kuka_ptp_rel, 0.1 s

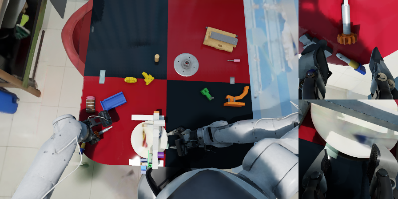R joints 65 24 -123 -121 -80 -1 -5, 203 -116 42, 47 74 -49, 88 -44 18, 58. L joints -19 -73 49 -74 18 -42 -25, 451 140 84, -6 -10 -99, -98 18 4, 59. Camera 253 -33 994, 17 -14 -97, -64 -77 0

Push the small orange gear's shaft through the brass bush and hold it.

R: GRIP(58.2)
L: PTP_REL {A1 0.41, A2 -3.13, A3 0.42, A4 2.00, A5 -3.15, A6 -0.27, A7 -3.46}
L: GRIP(59.1)
